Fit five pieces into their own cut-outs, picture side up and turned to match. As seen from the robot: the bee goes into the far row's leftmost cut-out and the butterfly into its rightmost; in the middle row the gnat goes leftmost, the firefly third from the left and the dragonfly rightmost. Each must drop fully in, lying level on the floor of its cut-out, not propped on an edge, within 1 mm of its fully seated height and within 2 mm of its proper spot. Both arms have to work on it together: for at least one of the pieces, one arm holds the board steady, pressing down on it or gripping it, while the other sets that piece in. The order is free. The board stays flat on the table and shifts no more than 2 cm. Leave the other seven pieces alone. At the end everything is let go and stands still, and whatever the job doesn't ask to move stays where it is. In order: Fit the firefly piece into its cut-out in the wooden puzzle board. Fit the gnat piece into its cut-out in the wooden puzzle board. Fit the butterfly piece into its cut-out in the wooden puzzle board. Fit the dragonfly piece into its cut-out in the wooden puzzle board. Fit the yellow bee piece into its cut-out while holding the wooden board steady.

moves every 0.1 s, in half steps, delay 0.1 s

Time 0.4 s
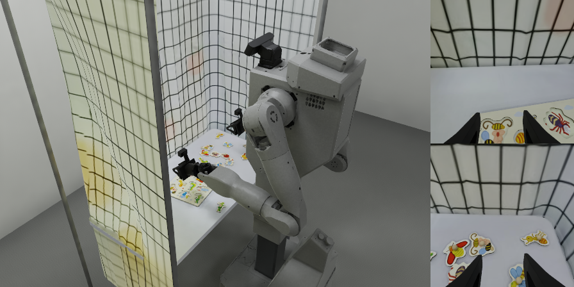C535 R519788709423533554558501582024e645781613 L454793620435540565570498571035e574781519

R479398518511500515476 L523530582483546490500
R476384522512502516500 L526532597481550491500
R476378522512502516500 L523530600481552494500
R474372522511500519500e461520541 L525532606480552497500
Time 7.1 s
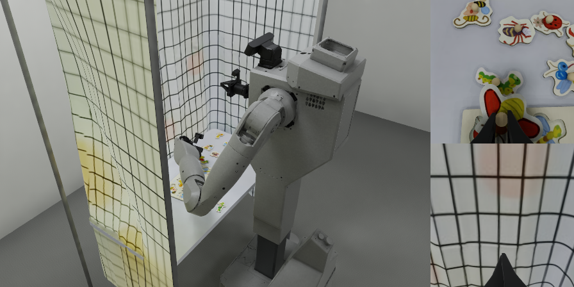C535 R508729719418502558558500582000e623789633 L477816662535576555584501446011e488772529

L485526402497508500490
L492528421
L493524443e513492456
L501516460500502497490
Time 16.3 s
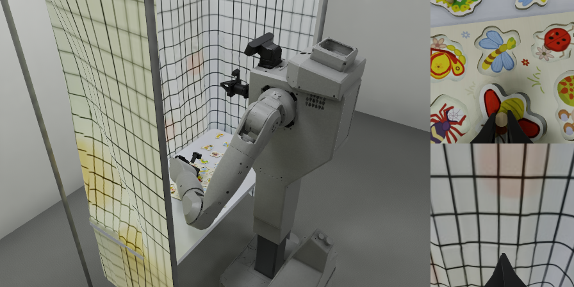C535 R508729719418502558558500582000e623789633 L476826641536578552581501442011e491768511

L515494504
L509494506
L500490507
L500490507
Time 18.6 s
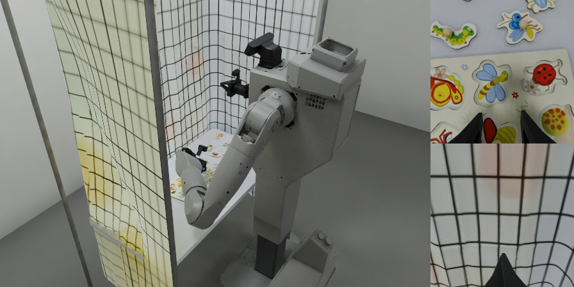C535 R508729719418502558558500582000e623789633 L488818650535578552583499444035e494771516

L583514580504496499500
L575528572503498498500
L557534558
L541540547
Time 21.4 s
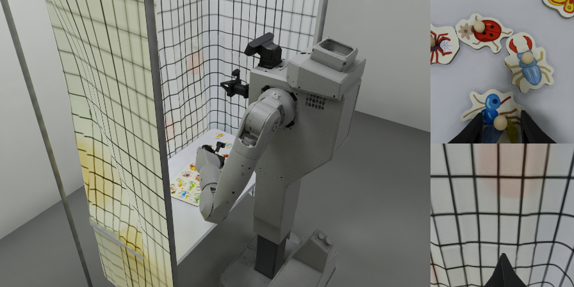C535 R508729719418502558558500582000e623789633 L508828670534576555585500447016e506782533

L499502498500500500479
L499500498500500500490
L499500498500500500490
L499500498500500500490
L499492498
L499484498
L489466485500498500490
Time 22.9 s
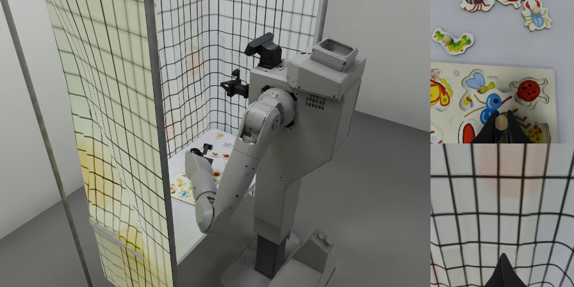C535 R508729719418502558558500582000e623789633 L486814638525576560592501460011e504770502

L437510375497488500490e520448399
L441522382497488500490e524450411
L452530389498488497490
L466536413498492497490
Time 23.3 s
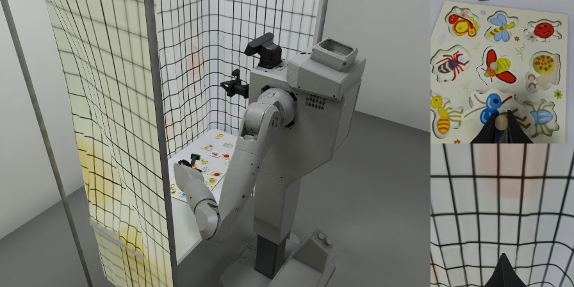C535 R508729719418502558558500582000e623789633 L474815620520575563595501467011e506762488

L471540430496494498490
L477532455
L479520471
L484516485
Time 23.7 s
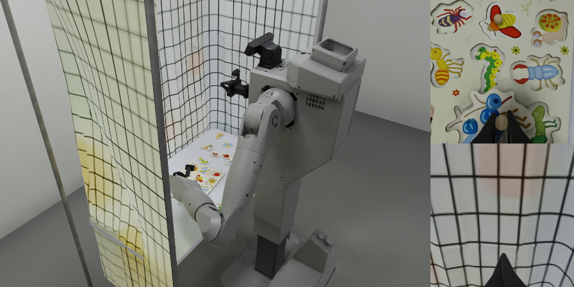C535 R508729719418502558558500582000e623789633 L469822609519576562595500470011e508758482

L483512490
L485510496
L488510501
L488506504
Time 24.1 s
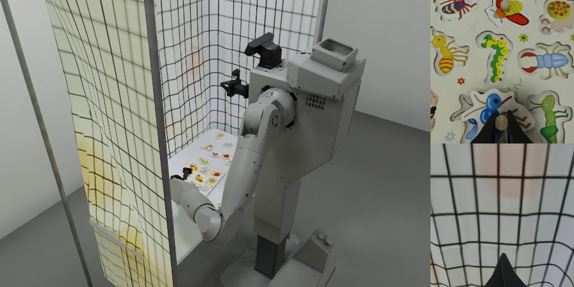C535 R508729719418502558558500582000e623789633 L466824608519577561595500470011e507758482

L489506505
L494506505
L495504506
L499502506
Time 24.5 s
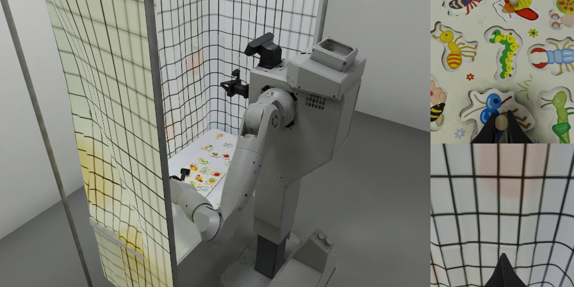C535 R508729719418502558558500582000e623789633 L464825608519577561595500470011e506758483

L502502506
L504500505
L504500505
L502500503
L502500503
L504500502
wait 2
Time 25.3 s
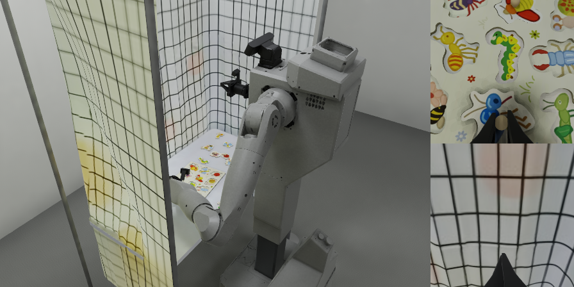C535 R508729719418502558558500582000e623789633 L464825608519576562595500470011e506758483

hold
L497504500
L493508500
L494508499
L496504501
L498506501
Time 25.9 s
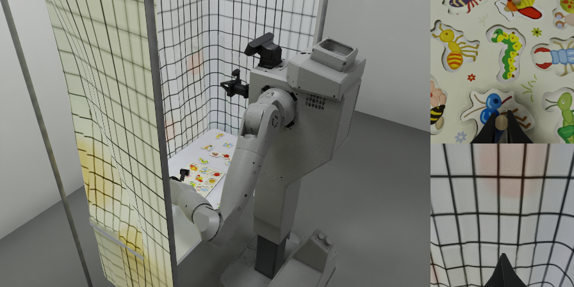C535 R508729719418502558558500582000e623789633 L463826608519576562595500470011e506759484

L497510500
L497508500
L499506498
L500506497
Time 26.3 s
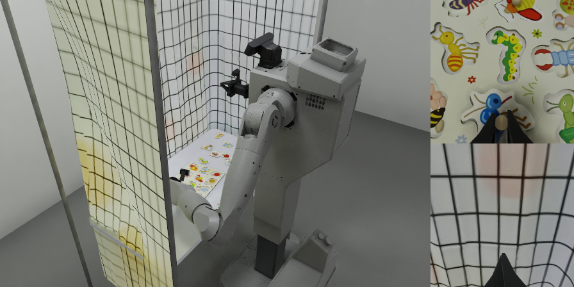C535 R508729719418502558558500582000e623789633 L463827609520576562595500469011e506759484

L500506497
L499506498
L499504498
L499504498
L498504497
L498504497
L499502498
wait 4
L499502496
L499504491
L500504490
L501504487
L502504489
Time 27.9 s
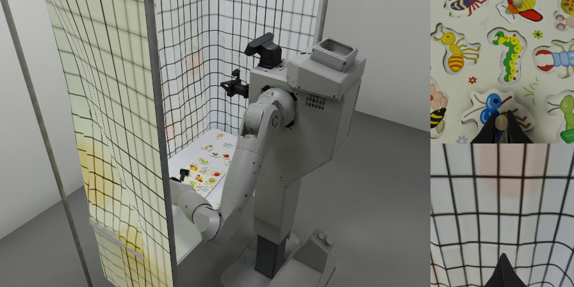C535 R508729719418502558558500582000e623789633 L463827609519575563595501470011e507759484

L501504492
L501504492
L501504492
L502504493
L502504493
L502504493
L501504494
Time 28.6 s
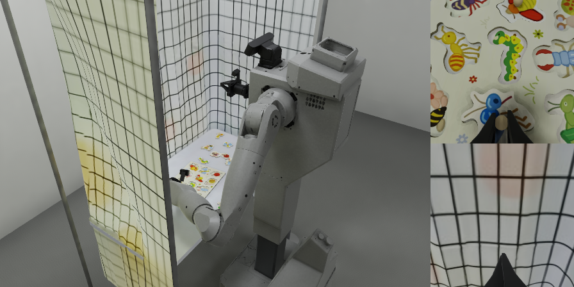C535 R508729719418502558558500582000e623789633 L463827609519575563595501470011e507759484

L501504494
L503498500
L504498502
L504498502
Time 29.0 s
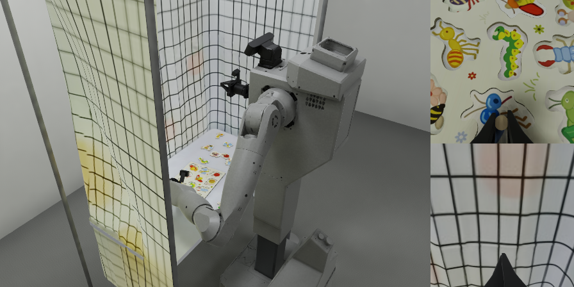C535 R508729719418502558558500582000e623789633 L463827607519576562595501470011e507759483

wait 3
L502496506502500499526
L500496510502500499526
L500488510502500499522
L490478507
L505462516501504504500
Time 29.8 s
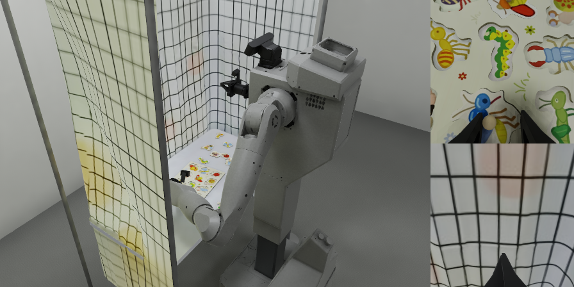C535 R508729719418502558558500582000e623789633 L465827607521576561595498470036e506758483

L517448527502510503500
L538442556505522504500
L554446577505528504500
L563452597505532504500
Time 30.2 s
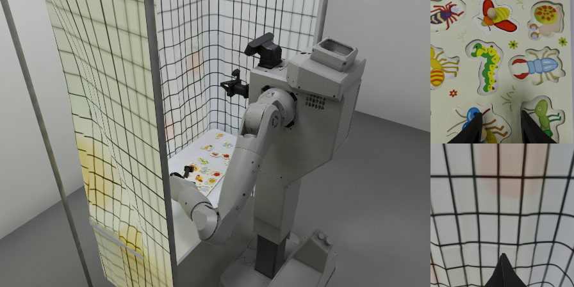C535 R508729719418502558558500582000e623789633 L473822612529577556591497458036e503759486

L568452611508534504500
L577460620508536504500
L581464624508534504500
L546468590508520504500
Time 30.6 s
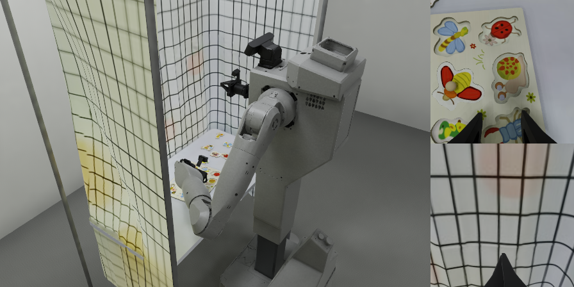C535 R508729719418502558558500582000e623789633 L491819630542577548578497437036e498765499

L548470593507522502500
L562480598505528504500
L590484620504538502500
L598470644510538500500
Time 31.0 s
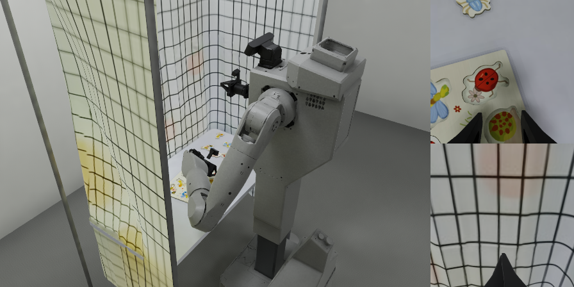C535 R508729719418502558558500582000e623789633 L508818648552577536561496421036e495773520

L588468638511536502500
L545474593510520503500
L547478585507520502500
L527486554504514502500
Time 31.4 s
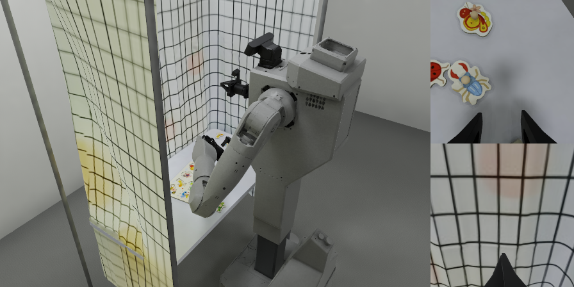C535 R508729719418502558558500582000e623789633 L519816663557576530548498413036e494777540

L550494575504520502500
L539482568508516501500
L556490580506520501500
L537486565506516501500
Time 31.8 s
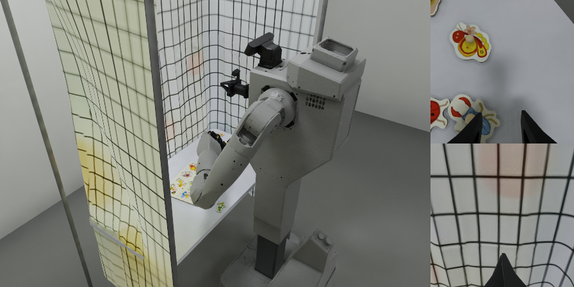C535 R508729719418502558558500582000e623789633 L529817673560576523537499407036e495778553

L545510569504518502500
L557518582506520501500
L559526578506516501500
L559516568506512498500
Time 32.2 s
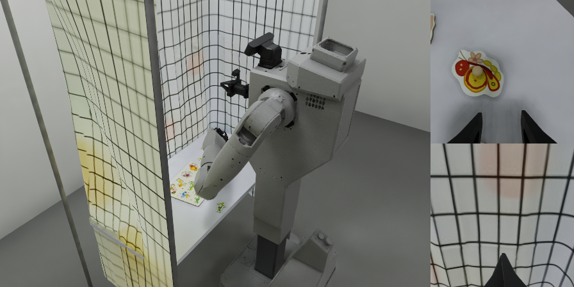C535 R508729719418502558558500582000e623789633 L539825684562577515526498403036e499779566

L538508549507506500500
L523512535
L510506525
L507500520
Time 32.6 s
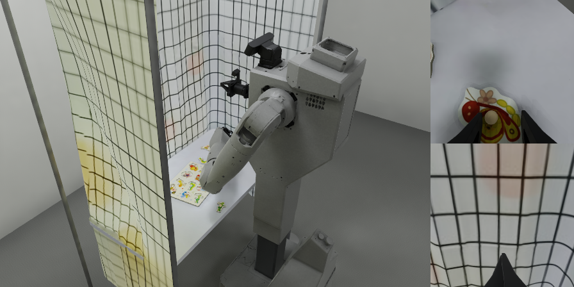C535 R508729719418502558558500582000e623789633 L546828690562577514523499403036e504779574

L503494518
L503492518
L501492514
L499490513
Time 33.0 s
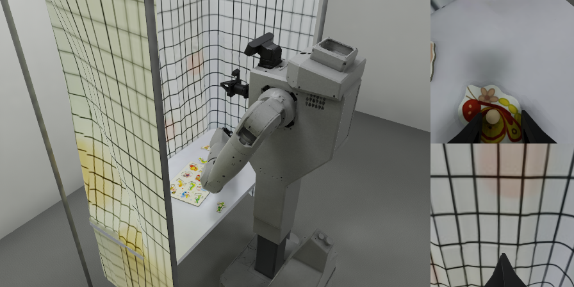C535 R508729719418502558558500582000e623789633 L546829691563577514523499403036e504779575

L498490511
L498490511
L499492508
L501494504
L500496503
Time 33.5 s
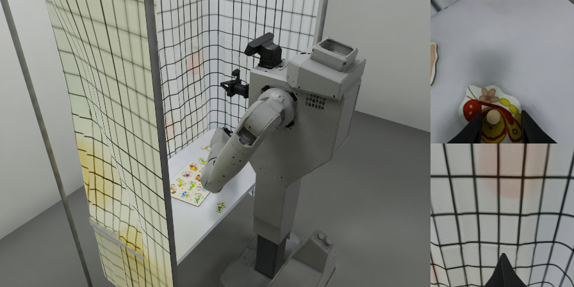C535 R508729719418502558558500582000e623789633 L546828691562577515523500403036e504779575

L500496503
hold
L500498503500500500464
L500500500500500500464
L500500500500500500478
L500500500500500500490
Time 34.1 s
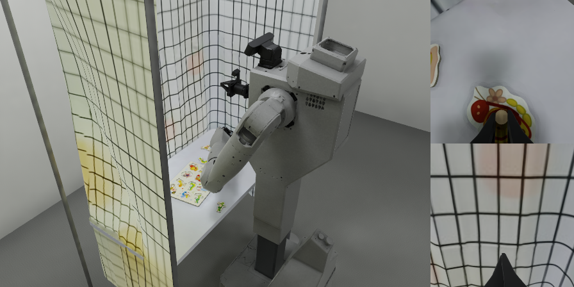C535 R508729719418502558558500582000e623789633 L546828692562577515523501403011e504779575

L499500498499500498490
L500500500500500500490
L500492500
L500482500
L481466491500494500490
L463452483500488500490
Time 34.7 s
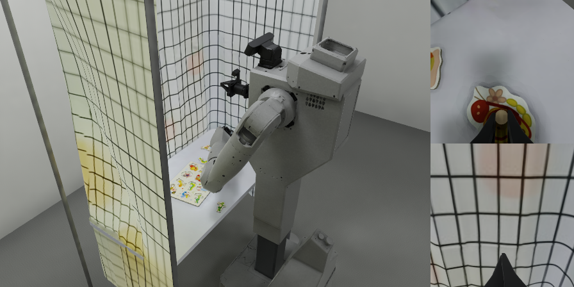C535 R508729719418502558558500582000e623789633 L547825692562576516524501403011e503779573

L429456467500476500490
L404470453497468500490
L389486440497464500490
L387494434497464500490
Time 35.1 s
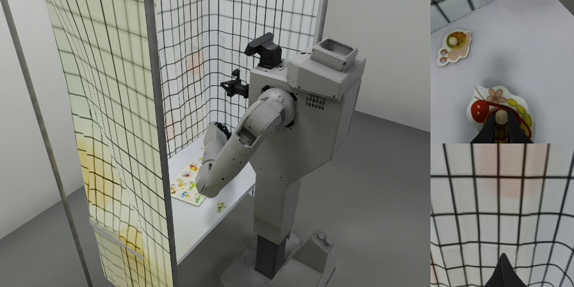C535 R508729719418502558558500582000e623789633 L530815687558576529542502409011e499779563

L379498432497460500490
L373498431497460500490
L371506428497460500490
L371514425497462500490
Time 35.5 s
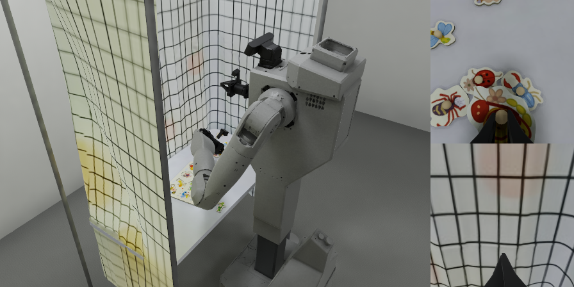C535 R508729719418502558558500582000e623789633 L501814674546576545568503427011e495778544

L379522429497464500490
L389528435496468498490
L415534448498476497490
L433536459499482498490
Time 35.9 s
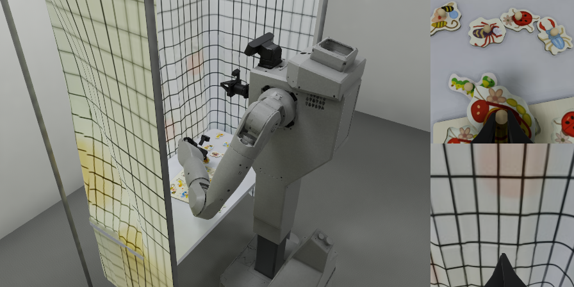C535 R508729719418502558558500582000e623789633 L480817664536576554582502442011e495777533

L454534474499490498490
L470526482
L477518492
L479514498
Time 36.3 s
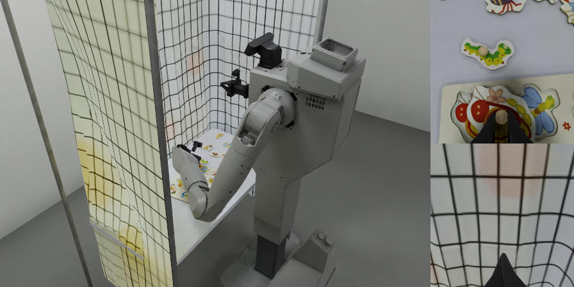C535 R508729719418502558558500582000e623789633 L476823661535576554583501444011e495777531

L481510504
L485508506
L490506507
L493504510
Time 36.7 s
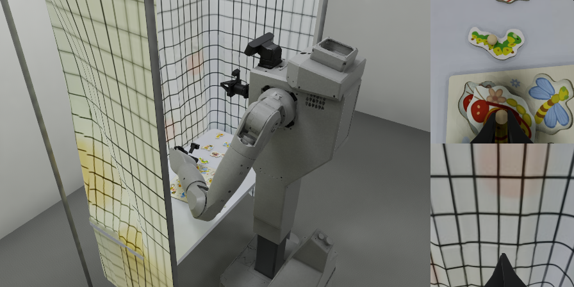C535 R508729719418502558558500582000e623789633 L472825662535577554583501445011e495777532

L494504509
L494502509
L498502504
hold
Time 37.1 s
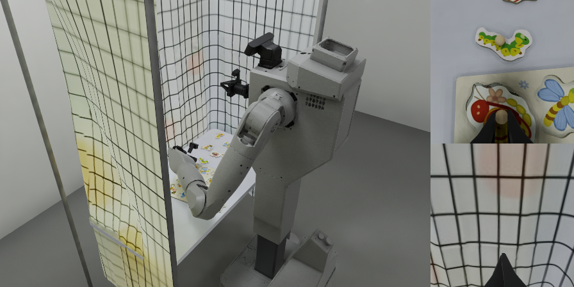C535 R508729719418502558558500582000e623789633 L471825663535576554583501445011e494777533

hold
hold
L501504504
L500506507
L499506506
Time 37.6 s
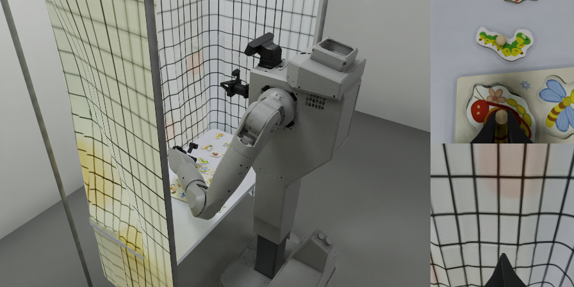C535 R508729719418502558558500582000e623789633 L471826664535576554583501445011e494777534

L500504503
L498508501
L500510500
L500508500
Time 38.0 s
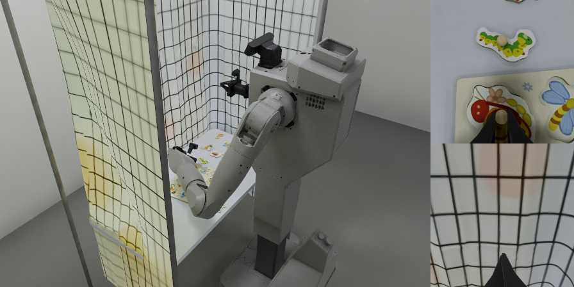C535 R508729719418502558558500582000e623789633 L471826664535576554583501444011e494777535

L502506499
hold
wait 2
L498500501500498500526
L498500501500498500526
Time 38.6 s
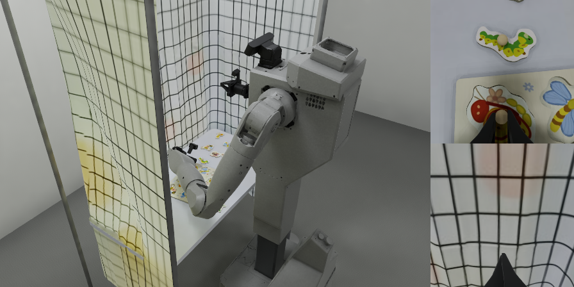C535 R508729719418502558558500582000e623789633 L471827664535576554583501445014e494777535

L500490500500500500522
L502482499
L511468515500504500500
L524456530502508499500
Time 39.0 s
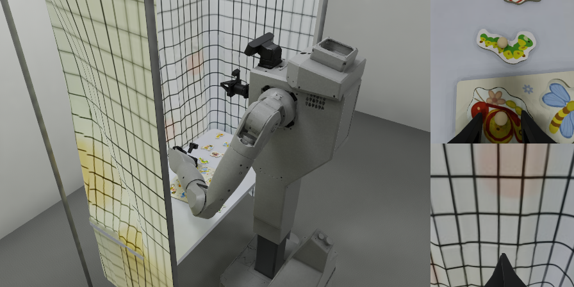C535 R508729719418502558558500582000e623789633 L473824665537576553582500443036e494777537

L540452555506514498500
L554452577509518496500
L572462596511522492500
L581470604510524490500
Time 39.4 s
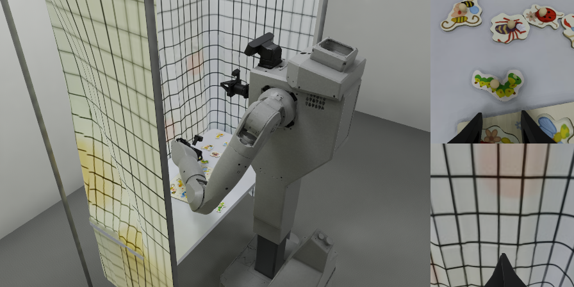C535 R508729719418502558558500582000e623789633 L482817677544573553576501435036e493777546

L583482610509524491500
L588484617509524491500
L590492620510524490500
L588500617510524490500
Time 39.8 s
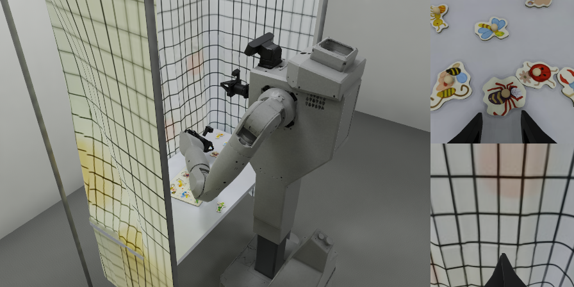C535 R508729719418502558558500582000e623789633 L501816700559566547562501422036e496777568

L555502576505516494500
L550514565504512495500
L551532567504512495500
L551546564499508496500
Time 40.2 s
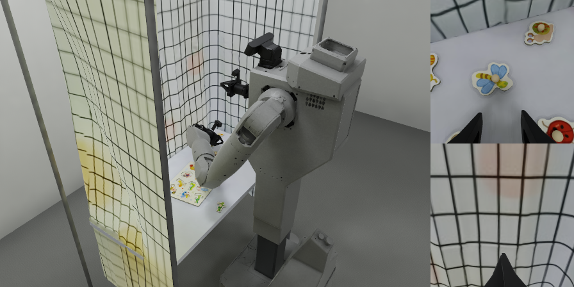C535 R508729719418502558558500582000e623789633 L510820712565562544555501417036e501775583

L559534561500508497500
L547518545
L528518532
L510512517
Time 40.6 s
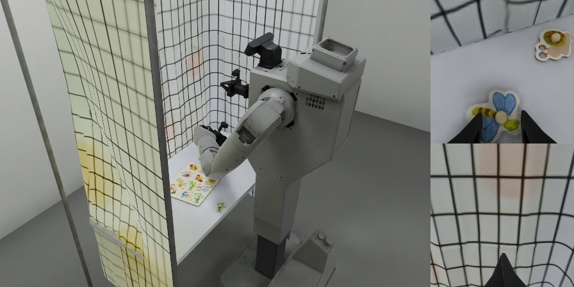C535 R508729719418502558558500582000e623789633 L521824721568561541552501414036e506773593

L501512509
L500508503
L500506503
L501504502
